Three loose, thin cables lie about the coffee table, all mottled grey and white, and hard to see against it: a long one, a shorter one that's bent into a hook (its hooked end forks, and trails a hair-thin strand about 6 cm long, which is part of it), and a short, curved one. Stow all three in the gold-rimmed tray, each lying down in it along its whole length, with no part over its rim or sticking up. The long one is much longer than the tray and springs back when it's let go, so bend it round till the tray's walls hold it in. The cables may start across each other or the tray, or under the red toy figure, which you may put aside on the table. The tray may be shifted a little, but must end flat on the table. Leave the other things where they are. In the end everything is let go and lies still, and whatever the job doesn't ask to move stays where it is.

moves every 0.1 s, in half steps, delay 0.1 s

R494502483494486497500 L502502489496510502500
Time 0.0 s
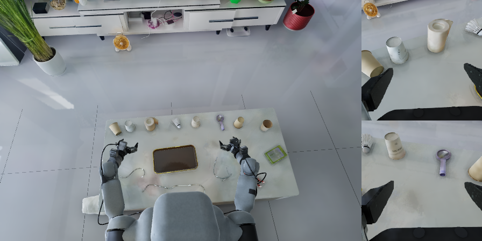C564 R578828380476559577595499530101e574785234 L417826376521558579597498476100e426784229

R487502467488472495500 L506504476489522503500
R490504461487466493500 L500506470486526506500
R484506458487466493500 L503504473487526505500
R486508460486466492500 L504506471487526505500
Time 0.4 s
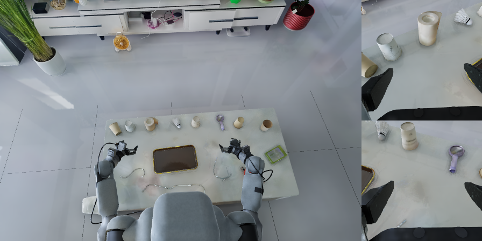C564 R576828373464565567588499548101e584782235 L418827371531564571592498461100e417781229

R484506461487466491500 L503506473488526508500
R486504462488466489500 L503506473489526509500
R484504461488466489500 L503506473489526509500
R486504462491466489500 L503508473489526509500
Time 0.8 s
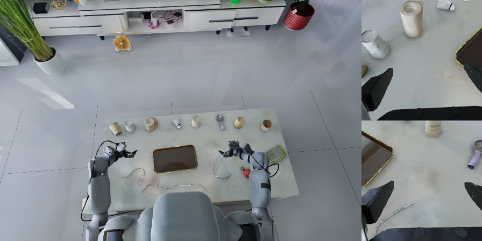C564 R572829365454573550573500568101e597776238 L419828365540571558583498445100e406776232

R486504462491466489500 L503506473489526509500
R487504461490466488500 L503506473489526509500
R487502464491466486500 L503506473491526510500
R486502462494466486500 L503506473492526512500
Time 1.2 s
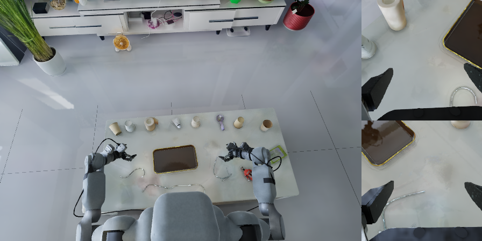C564 R570830357450580532554500584101e607770243 L420829359545577544571498430100e397770235

R484504461494466486500e553452525 L504506471492526512500
R484502461494466486500e556446527 L503506473492526512500
R487502461495464485500 L503504473492526512500
R483502460497464486500 L503504473492526512500e460460520
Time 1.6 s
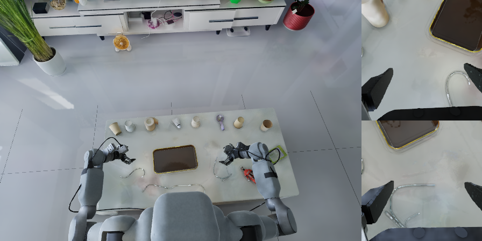C564 R567830349452586516532500595101e616761248 L421830353546583531557499418100e390765239

R484500461497466486500 L503504473493526513500e458456522
R484500461498466485500e538450530 L500508470495526514500
R483500463499464486500e541444532 L506506470493528513500
R487502458499464483500 L506504470493528513500
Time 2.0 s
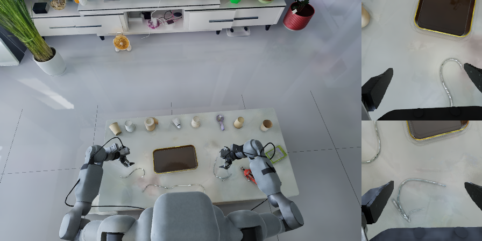C564 R564831341459591504507499600101e621755253 L421831347543589518541499409100e383758243

R484502458501464484500 L505502474496526513500e468458520
R481498461502464486500 L504504471498526514500e465454517
R484500461502466486500e521460527 L500504470498528514500
R488498478501480493500e524456524 L505502483499516507500
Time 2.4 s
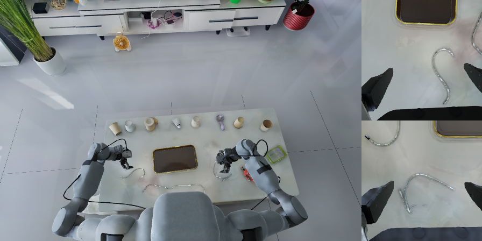C564 R561832332470595495482499598101e624750257 L422832341536593508522500403100e378751246

R493500478501482493500 L502502486499514507500
R492500476502478491500 L501502482499516510500e479466514
R489500474502478491500 L504500484499516507500e477462517
R492498488501488496500e511472518 L498500490500510506500
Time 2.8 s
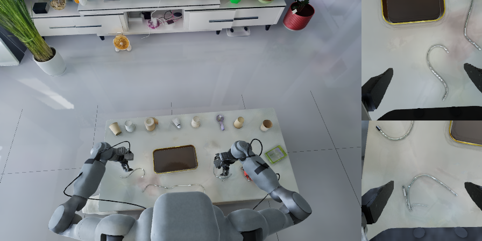C564 R560832328477597493468500595101e627745260 L423832337532595503511500401100e376748248

R492498488501490496500e514466521 L502502491499508504500
R501500487503488494500 L501502490500510506500
R492500485503486494500 L502500491500510506500e486476509
R495500487503486494500 L502500489500510506500e485472511
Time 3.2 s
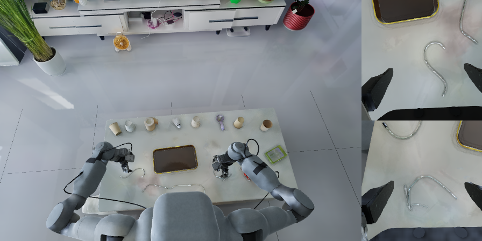C564 R559832325481598492460500592101e628741263 L423833335529596501505500400100e375745250

R491498486503486497500e506480514 L498500490500510506500
R494500486503490497500e508476515 L501502490500508503500
R500498492 L498500496
R499498499 Le496490504
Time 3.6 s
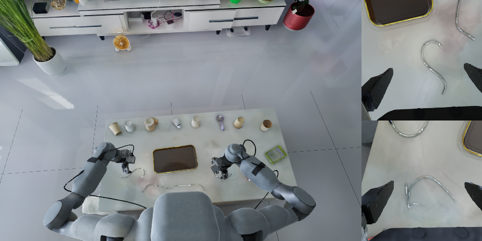C564 R558832322484598492453499588101e629738265 L423833334526596500499500400100e373742251

Le496490504
hold
hold
hold
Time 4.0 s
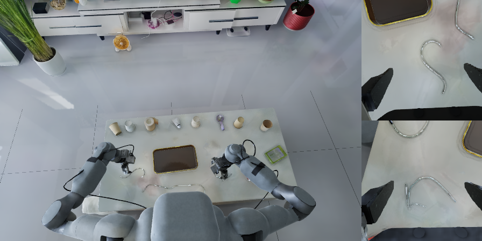C564 R557832322484598492453499588101e629738265 L423833334526597500499500400100e372741251

hold
hold
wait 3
R503516506500486497460 L503516503500500503460
R506532511501470496460 L507532504500500503460
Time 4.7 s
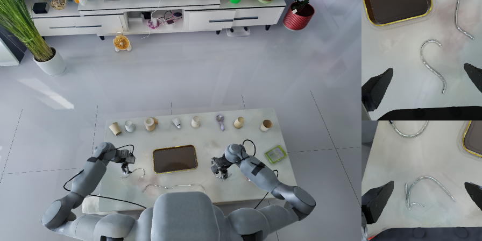C564 R558832323485599492451499587096e629738266 L423833334525597500499500400096e373741251

R503540514503466494460 L514540502500502503460
R506540514503468494460 L511540502500502503460
R503538511504468496469e489498533 L511538502499502501471e508508518
R506540514504468496482e490494534 L510538504499500504483e509506519
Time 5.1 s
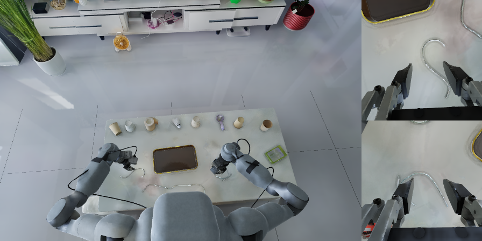C564 R559840326490599492431499573041e625742270 L424841335523597500498500400041e375744253

R509540514503466494494 L509538505499500504495
R506540514504466496500 L513538504500502503500
R503538514506468497500 L510538504
R505538513506468497500 L511538502500502503500
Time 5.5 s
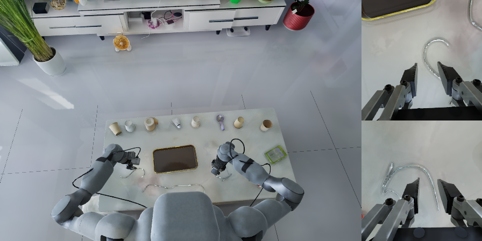C564 R560848329496600494415500553030e623742275 L426848336521598500498500400031e377747257

R502536513504470498500 L509538502
R503532508503474497500e491500519 L510532504499502501500
R503526508503480497500e492496517 L507524504
R502514504501488499500 L506512503
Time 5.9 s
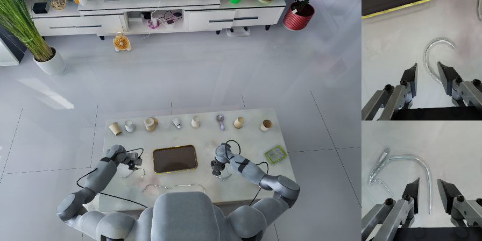C564 R561854331499600497406500534030e621743278 L427855336519598499497500400031e380750258

R500510503500490500500 L504512501500500503500
R500512506503490500500 L506514503
R500516506503488500500 L509514502
R499516501500488500500 L503514503
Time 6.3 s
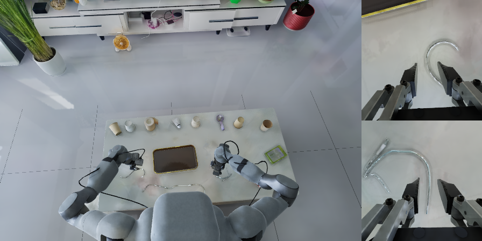C564 R562857333500600499404500526030e620744279 L428858337518598499497500400031e381752259

R500516500500488500500 L504514501
R500512503503490500500 L506512500
R499506501 L506506500
R497502497 L503504500
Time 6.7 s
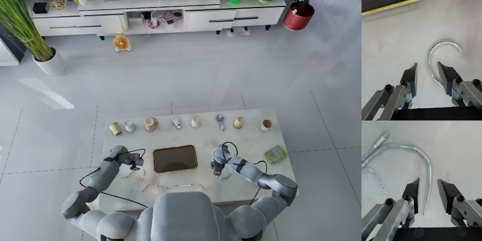C564 R562859333501600500402500519030e619744280 L428860337518598499497500400031e382753260

R497502497
R497502497
R497502497 L504500498
L504500498
hold
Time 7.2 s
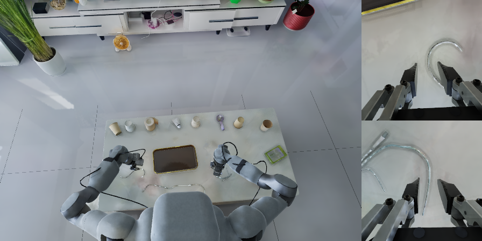C564 R562859333500600500402500519030e619744280 L428860337518598499497500400031e382753260

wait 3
R500506500 L501506501501502501500
R501512501 L501510501
R501514501 L503512497
R501514501499502501500 L499512499
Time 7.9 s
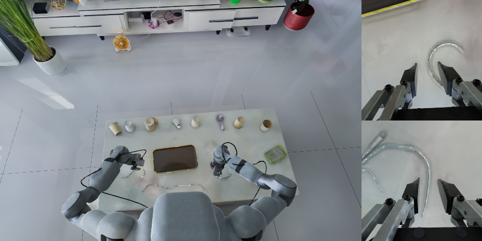C564 R561861333500600500402500519030e619745280 L429861337517599500496501400031e383753260

R501514501 L500514500499502501500
R506512503 L500514500
R503512503e496494513 L500512500
R501514501e495494514 L499512501500502500500
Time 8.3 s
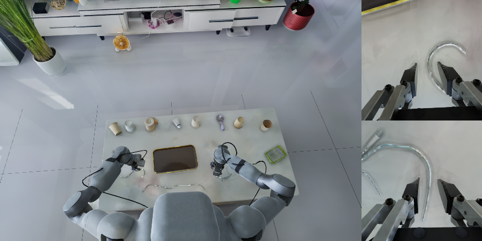C564 R562864333499600499402499519030e618746280 L429864337517599499495500400031e384754261

R503512506 L500510500
R502508507 L500508500
R502506507 L499508501
R502504504 L497508500
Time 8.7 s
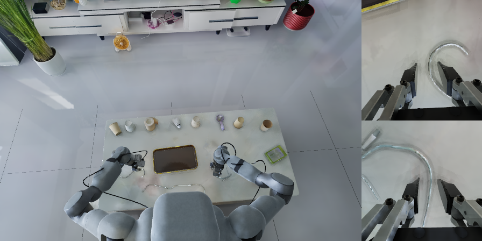C564 R562866334499600499402499519030e617745282 L429866337517599499494500400031e385755261

R501506501 L497508500
R500500500 L500500500
R500500500
hold
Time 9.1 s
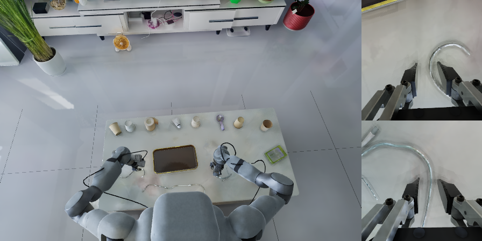C564 R562867334499600500402499519030e617746282 L430866337517599499494500400030e385755261

hold
R500502500 L500502500
L500504500
R500504500500500500471 L500504500500500500470
R500504500500500500471 L499504499500500500470
R499502499500500500482 L498502496500500500481
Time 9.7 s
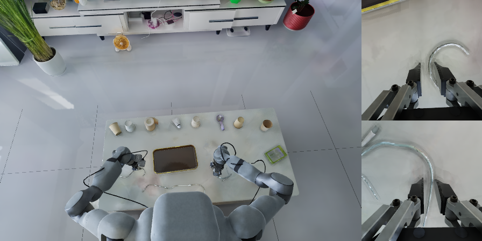C564 R562867334499600500402500519010e617746282 L430866338517599500494501400011e385755262

hold
hold
hold
R500470500 L499472499
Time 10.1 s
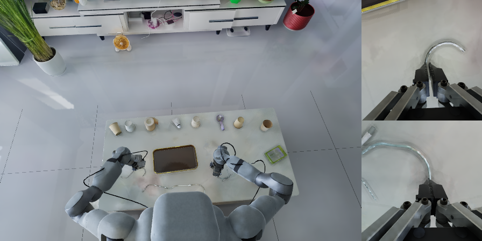C564 R562867334499600500402499519002e617745282 L430867337517599500494501400004e385755261

R500442500 L499444499
R496426510 L500426506
R495424512 L503424508
R496454507 L503454508
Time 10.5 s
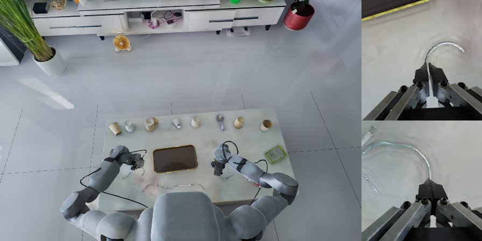C564 R562857333500600499402500520002e620742281 L429856336517599499494500400004e381752260

R496482507 L503482508
R499496501 L503496503
hold
L501498501
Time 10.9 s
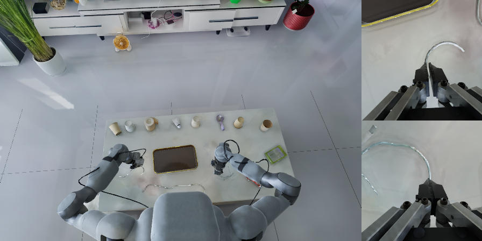C564 R562853334500600500402500519002e621740281 L429853337517599500494501400004e381750260

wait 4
R497500503500496500499 L527498512500506500497
R494500503500494500499 L557500520500510500497
R493500502500492500499 L575500525499512499497
R493502499500490500499 L569502523499510499497
R492502500500492500499 L566500525500510500497
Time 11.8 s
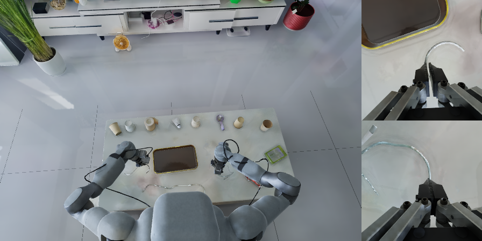C564 R561853334500600500401500515002e621740281 L440852341517599498487500401003e385753266

R490502499499492501499 L567502521500510500497
R492502500500490500499e499486516 L570502524500510500497e533504550
R493502502500492500499e498484517 L569502523500512500497e533500552
R496500502500492500499 L566500525500512500497
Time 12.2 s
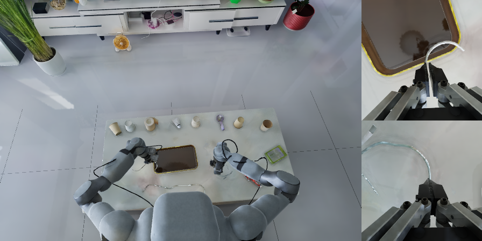C564 R560853334499600499400499509002e620739283 L454852345517598497480500402003e393756275

R493500502500490500499 L566502523500512500497
R492502500500490500499 L568502524500512500497
R490502499500492500499 L566502523500510500497
R492502500500492500499e498486517 L566502523500510500497e545494552
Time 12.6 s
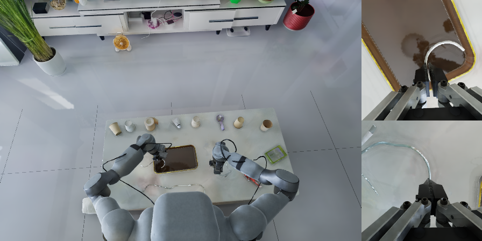C564 R559852334500600499400500503002e620738285 L468852350517598495473500404003e401758284

R492500500500490500499e498482520 L566504523499512501497e546488553
R493500502500490500499 L563502526500512503497
R492502500500492500499 L568502524500510500497
R492502500500492500499 L566502523500510500497
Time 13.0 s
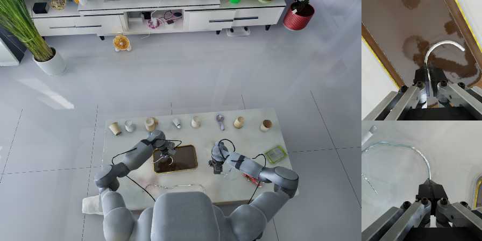C564 R557852335500600499400500497002e619736288 L482852355517598494465500406003e412757294

R493502499500490500499e496484516 L563502523499510501497
R492500500500490500499e495480520 L563512523499510501497e563486544
R493500502500490500499 L560524523501510501497e567484540
R492500500500492500499 L539524520501508501497
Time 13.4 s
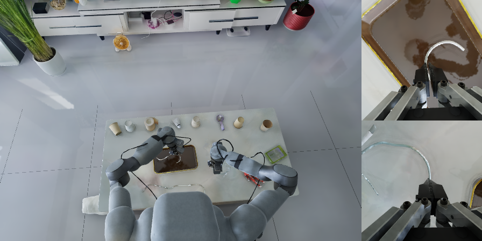C564 R556852335500600499400500491002e618734290 L497854359517598492458500409003e424756301

R493502499500490500499 L517542508
R490502499500488500499e492482520 L502564504
R487500499499488501499e491478524 L496554496
R490500502500486500499 L495532493
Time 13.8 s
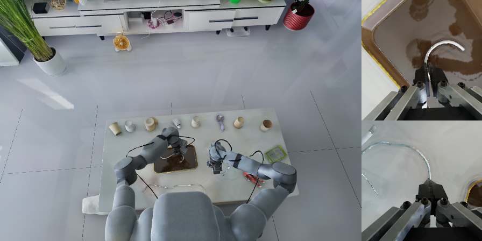C564 R554852335499600499401499484002e617732292 L501862361517598492456501410003e432756303

R492500503500486500499 L497514500500500503517
R490502499500488500499 L501508499499502501517e503492508
R490500502500488500499e488476527 L503504497500502500514e500490508
R487500499500486500499e487470532 L497500503501500501505
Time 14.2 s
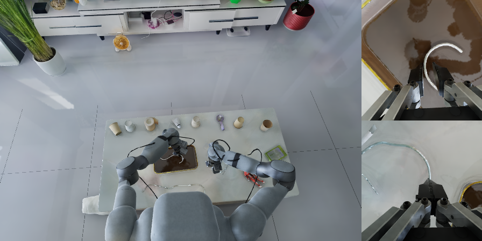C564 R552852335499600499403499475002e616731295 L501865361516598492456499410017e434756304

R494500503501488499499 L494470497501502501500
R494502500500490500499 L494440495
R493502499500492500499e488480522 L497424497
R494500500e487472526 L504450498
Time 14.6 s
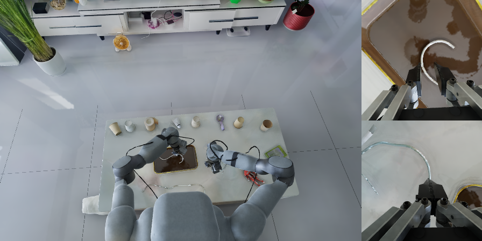C564 R551852335499600499405499467002e614727299 L499858360515599492456499410020e429754304

R499500501499494499499 L484478479501512499500
R496500499499492499499 L458492454500520503500e443480494
R494502500500492500499 L445496444500522503500e433476490
R496502499500494500499e485474522 L469496463501516501500
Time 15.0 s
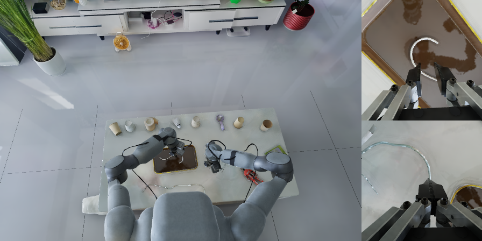C564 R550852336500600499407500463002e612723303 L493853355514599491448500415020e420751303

R470502503500494500499e466474540 L469498463501514501500
R448500509501492499499 L461500454501520501500
R433500511500492500499 L448504444500522503500
R458502507 L468504457500516503500
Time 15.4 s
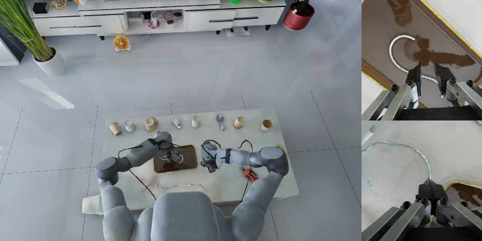C564 R542852336500600499409499459002e606721309 L485852347511599491438500422020e410748301

R457502509500494500499e455488535 L468502457501516501500e463478490
R447504508500492500499e442486542 L458502448501520501500e453474486
R433502514501490499499 L444504443500522503500
R459502512 L469502460500514500500
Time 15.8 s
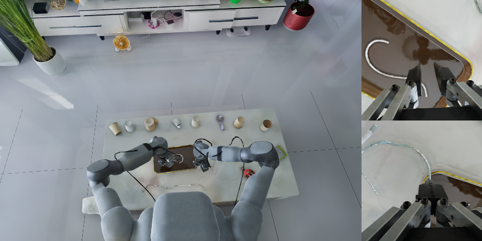C564 R531852338499600499411499455002e596720316 L477852338509599491428500431020e402745297

R457502509500496500499 L469500460500514500500
R447504508500494500499e443492529 L460502449501520501500
R430504509500492500499e429490533 L448504441501522501500
R459502512501494499499 L468504455500514500500
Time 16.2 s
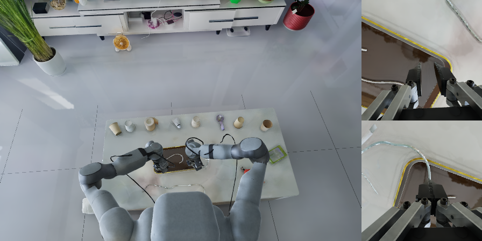C564 R519852339499600499413499451002e586720321 L468852331507599492420500440020e394742293

R461502513501496499499 L467502456499514501500
R447502511500494500499 L461502448501520501500
R430502509499492501499e431498519 L448504441501522501500
R455504505e448492515 L468502455500514500500
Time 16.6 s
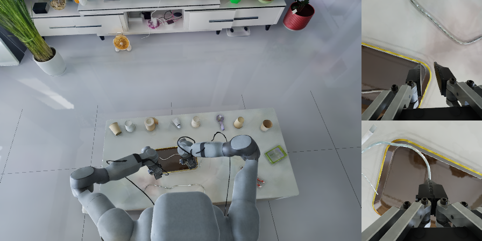C564 R509852341500600499415499447002e576720324 L460853322504600493413500451020e387738287

R459502512501494499499 L468502455500514500500
R447504514501494499499 L459502447500520500500
R430502512501492501499 L448504436499520501500
R455504508 L468502455500514500500
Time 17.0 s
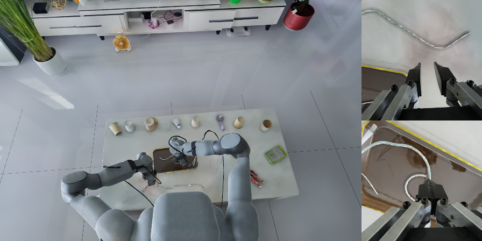C564 R498852343500600499417499444002e564721327 L451853314503600494407500462020e381735281

R455514508500496500499 L489504474499512499510
R442526507499494499499 L499504486499516499510
R444524505 L498504490500514500507
R476542505 L498504490500516500500
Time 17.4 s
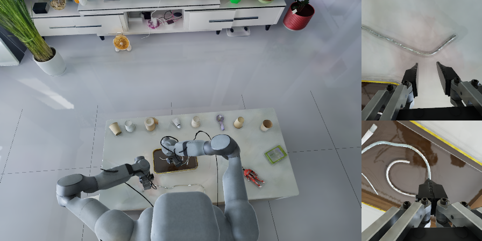C564 R487855344500600499420499440002e554724326 L448853310502600494404500472028e378733278

R496564504500500500499 L498506490500520500500
R503556497 L498506490500520500500
R503532497 L500506489500522500500
R500514500500500500519 L500504489500522500500
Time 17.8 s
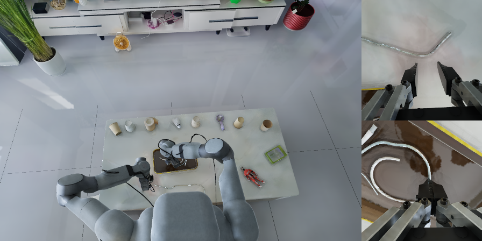C564 R485864345500600499420499440002e549730324 L447854309500600495401500486029e378732279

R500508497500498500519 L500504489500522500500
R501504496500498500514 L500506489500522500500
R500502497 L500506489499522499500
R503472494 L500504489499518499500
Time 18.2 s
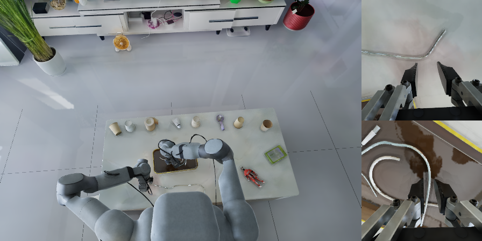C564 R485865345500600499420499440019e549730324 L446855308499600496400499503029e378732279

R505442494 L498504490500514500500
R501424499 L500504489499514499500
R496454499e521478506 L501504490499508499500
R519484479501498501511e537492501 L497504492500508500500
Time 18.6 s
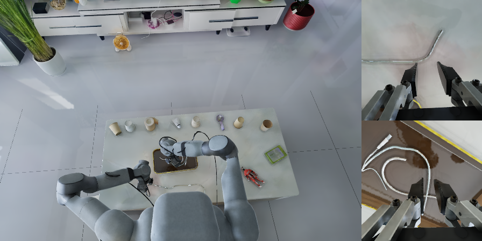C564 R486855345500600499420500440019e554725326 L446856307499600497401500513029e378731280

R546498458500500500511 L495504490500514500500
R559498448499498499508 L497504489499514499500
R555498452 L498504490499514499500e501484514
R556502451 L495504490500514500500e502480515
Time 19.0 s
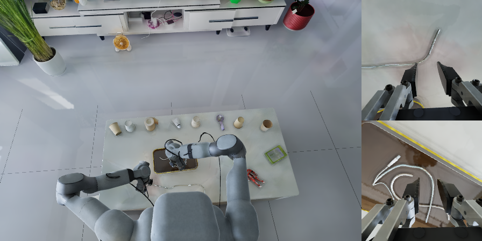C564 R495853338500600500420500440029e563723326 L445856307499600498403500522029e378731280

R559506451 L497502492500514500500
R535504467 L500502489499508499500
R535504467 L500504492499508499500
R545504463 L498504490499512499500e505484518
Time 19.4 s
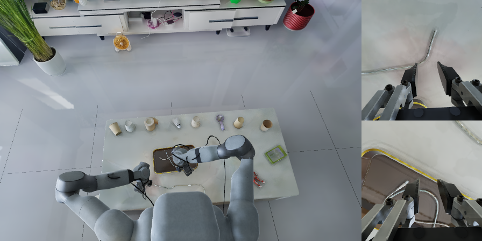C564 R504854330500600500420500439030e573722325 L445857307499600499405500530029e378728282

R562508451 L495504490500514500500e507478522
R535504467 L495502493499510501500
R535504467e521484498 L498502490497510500500
R547506464500498500500e531484493 L500504492499512499500
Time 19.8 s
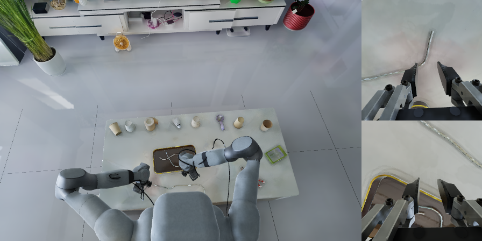C564 R513855323500600500420500440030e580721323 L444857306499600499408500538029e379725284

R563508452 L498506490500514500500
R537504466 L498504490500508500500e510478525
R532504465 L500502489499508499500e511472529
R544504461 L494502492499514501500
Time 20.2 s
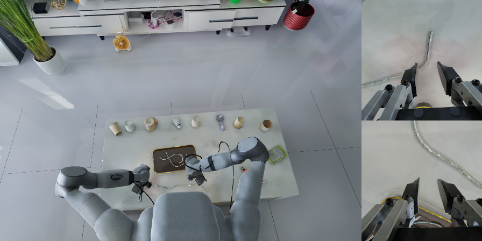C564 R523856316500600500421500439030e587719321 L444858306500600500411500545029e380724286

R556506451499498501500 L494504489499514501500
R535504465 L498502490499508499500
R528504469 L498502490499506499500e509480522
R526504475 L497502492499508499500e514476529
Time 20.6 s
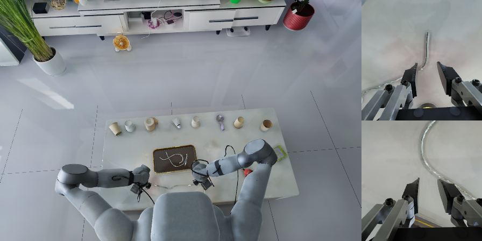C564 R531857310499600500421500438030e594718318 L443858305500600500415500552029e381721289

R529504472 L497502492499508501500
R522504476 L495502493499506501500
R516504479 L498502493
R513504482 L498502493e512482519
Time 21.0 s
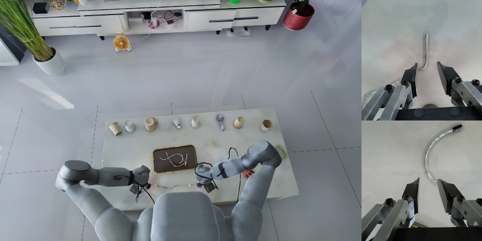C564 R536858306499600500421500438030e597718316 L443858305500600501417499556029e382718292

R511502485 L498502493499504499500e515480525
R512502487 L496500496
R512502487 L496502496
R512502487 L497502494500502500500
